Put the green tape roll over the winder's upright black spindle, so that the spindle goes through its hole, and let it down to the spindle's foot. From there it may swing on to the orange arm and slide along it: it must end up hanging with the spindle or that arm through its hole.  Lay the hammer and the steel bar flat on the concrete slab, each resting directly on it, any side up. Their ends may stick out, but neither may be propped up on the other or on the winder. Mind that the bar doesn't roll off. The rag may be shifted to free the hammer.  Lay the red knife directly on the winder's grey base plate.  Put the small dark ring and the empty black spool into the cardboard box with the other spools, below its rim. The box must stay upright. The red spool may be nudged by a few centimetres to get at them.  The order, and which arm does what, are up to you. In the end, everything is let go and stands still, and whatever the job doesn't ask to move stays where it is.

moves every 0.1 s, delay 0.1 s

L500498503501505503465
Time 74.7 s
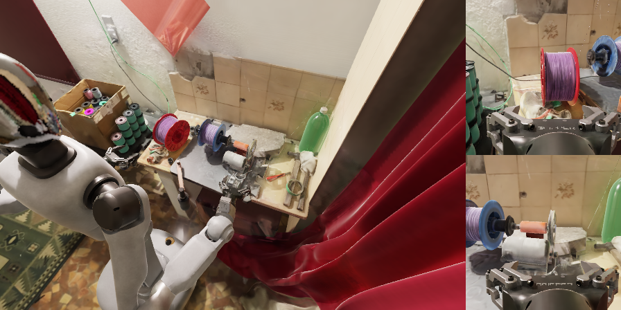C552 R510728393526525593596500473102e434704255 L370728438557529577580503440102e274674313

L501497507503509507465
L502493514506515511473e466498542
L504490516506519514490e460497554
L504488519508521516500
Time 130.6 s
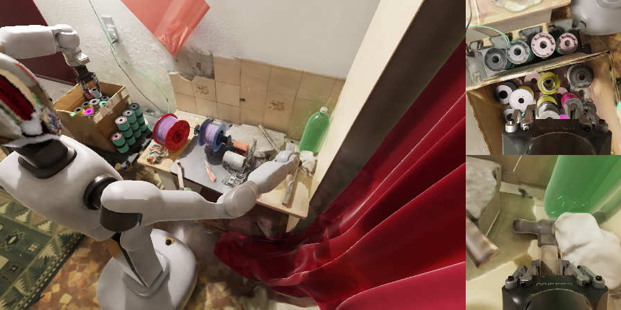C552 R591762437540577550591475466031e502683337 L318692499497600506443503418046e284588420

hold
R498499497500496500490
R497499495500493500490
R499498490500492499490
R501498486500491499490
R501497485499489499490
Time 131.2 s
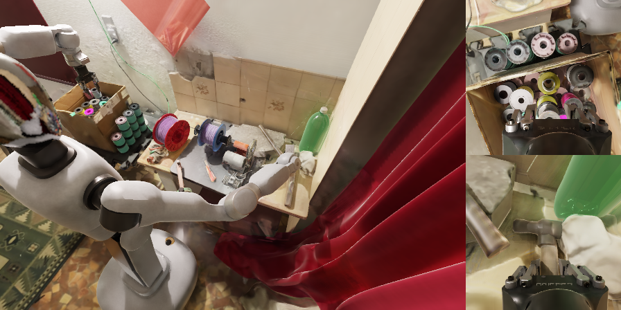C552 R588762437533576555594476477031e503682335 L318692499497600506443503418046e284588420

R501496485499490499490
R501495487500490499490
R501494488500490498490
R500492489500490499490
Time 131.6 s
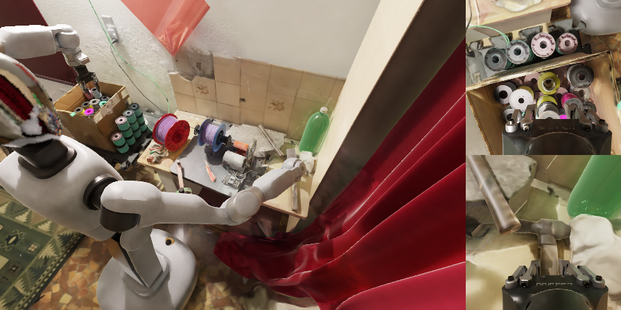C552 R585762434523577560597476494031e505680331 L318692499497600506443503418046e284588420

R499490491500490499490
R500488491500491498490
R501486489501490498490
R503481483501492499490
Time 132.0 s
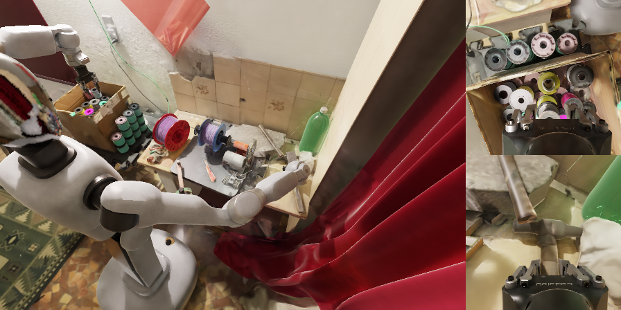C552 R581761431513577562596476510031e506678328 L318692499497600506443503418046e284588420

R505477477501494499490
R507469467501496498490
R506466461
R504458475503500499490
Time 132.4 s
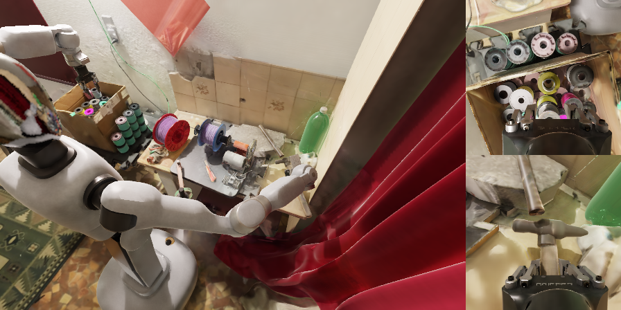C552 R580753421507577563595476519031e509674319 L318692499497600506443503418046e284588420

R501453491504500499490
R495449519505499500490
R493447535506499501490
R483451548505497500490
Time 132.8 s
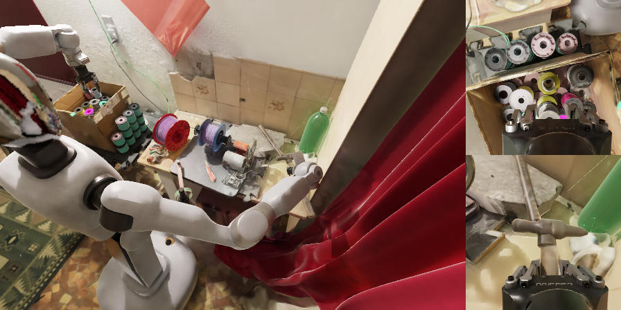C552 R578738420505576565596477519031e510669310 L318692499497600506443503418046e284588420

R474461552502494500490
R465471552500492500490e500501532
R464475551499492499490e498501535
R462479550499491499490
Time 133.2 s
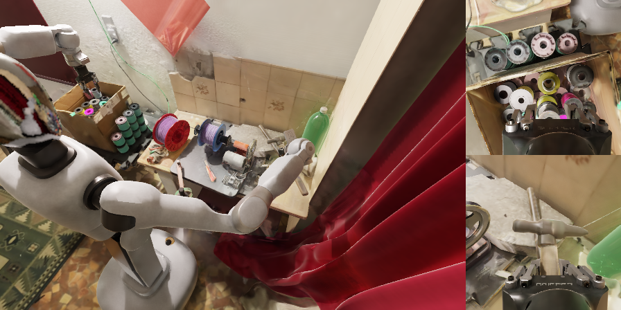C552 R565727440498576565594479528031e511668322 L318692499497600506443503418046e284588420

R461481550498490499490
R460487547497490499490
R461490547498490499490
R460499544500489498490
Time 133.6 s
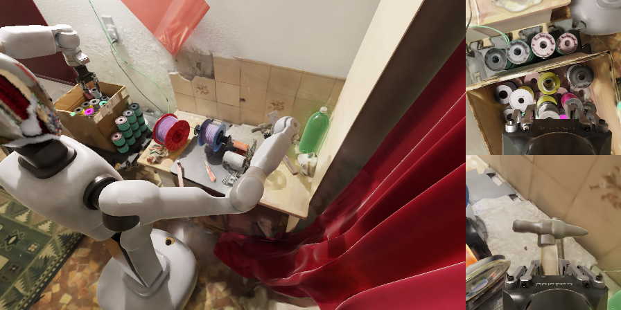C552 R546723459488579560588480543031e508667338 L318692499497600506443503418046e284588420

R460506541502489498490
R465520533504490498490
R470528528506491497490
R482532517503495499490
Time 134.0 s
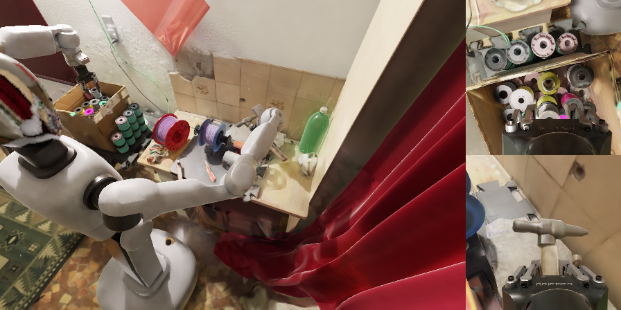C552 R528729476480577560579476557031e503669351 L318692499497600506443503418046e284588420

R491529510
R502518506
R504513502
R506508502
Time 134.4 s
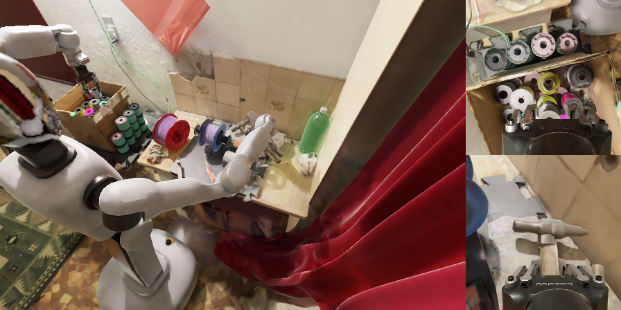C552 R523741480478577560577476560031e499674355 L318692499497600506443503418046e284588420

R505506501
R505502501
R505500501
R506500501501501499514
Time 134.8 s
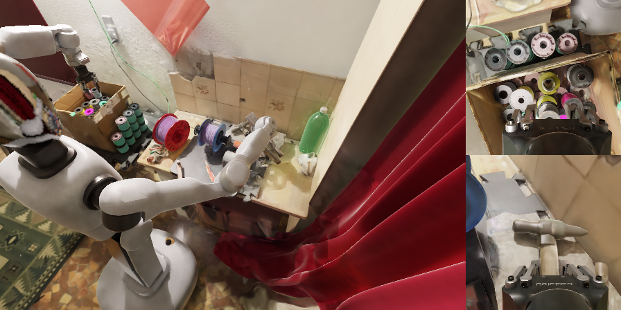C552 R523743480478577560577476560031e498675356 L318692499497600506443503418046e284588420

R505499500501501499513
R505499500500501499510
R506500498
R506500498e499504499
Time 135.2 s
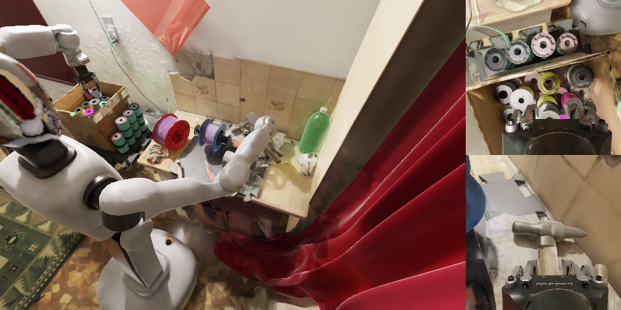C552 R523743480478576561576475559041e498675356 L318692499497600506443503418046e284588420

R503500499
hold
hold
hold
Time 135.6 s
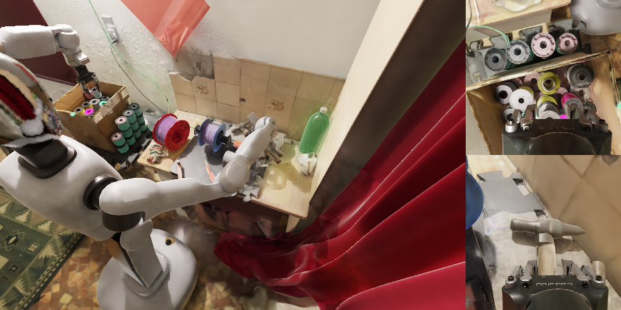C552 R524743480479577561577475559041e498675356 L318692499497600506443503418046e284588420

hold
hold
hold
hold
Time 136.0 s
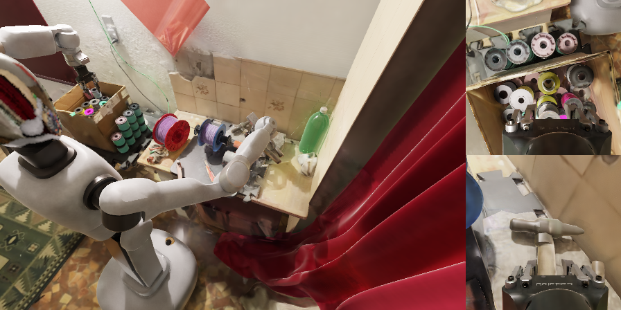C552 R524743480479577561577474559041e498675356 L318692499497600506443503418046e284588420

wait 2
R502490495
R503480490
R503466489496502499500
R500457491491503498500
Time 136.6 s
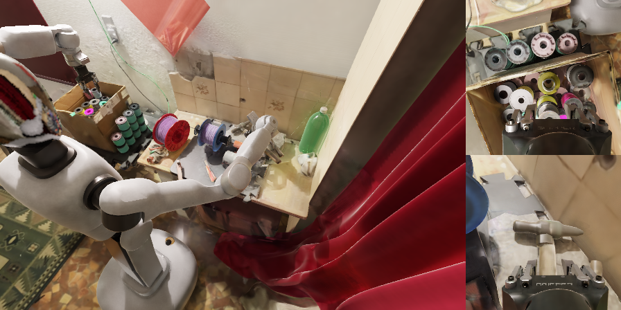C552 R524739477479578559577476559041e500674354 L318692499497600506443503418046e284588420

R493457504491501497500
R492467509491501498500
R494484507495501499500
R501494503
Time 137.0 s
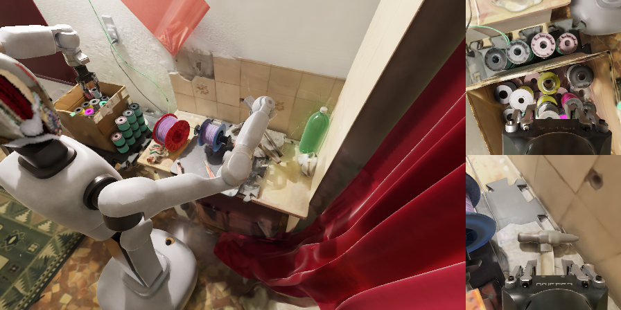C552 R521725478482585549578482560041e501666358 L318692499497600506443503418046e284588420

R505501498
R504501498
R503501499
R503500499
R502500499
R502500499
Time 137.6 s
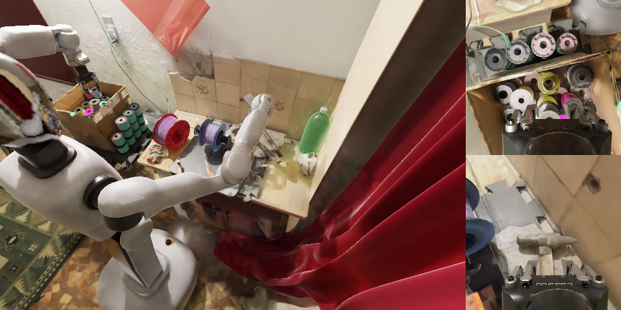C552 R521724478483586549579482559041e501665359 L318692499497600506443503418046e284588420

hold
hold
hold
hold
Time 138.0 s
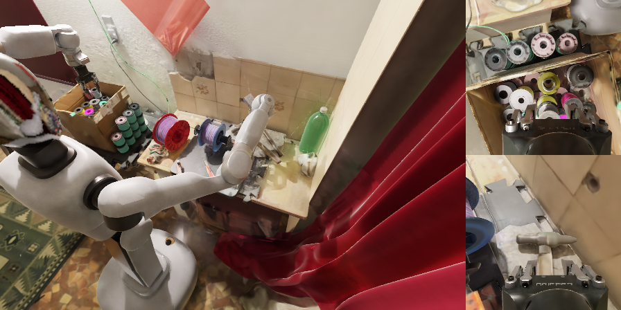C552 R522724478483586549579482559041e501665358 L318692499497600506443503418046e284588420

hold
hold
hold
hold
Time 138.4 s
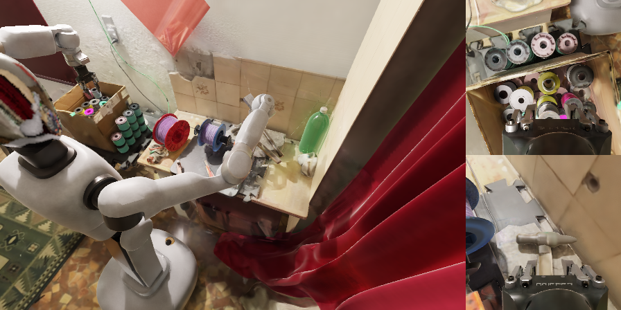C552 R522724478483586549579482559041e501665358 L318692499497600506443503418046e284588420

hold
hold
hold
hold
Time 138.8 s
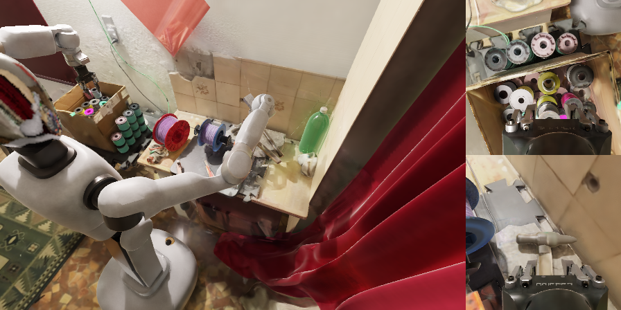C552 R522724478483586549579482559041e501665358 L318692499497600506443503418046e284588420

done
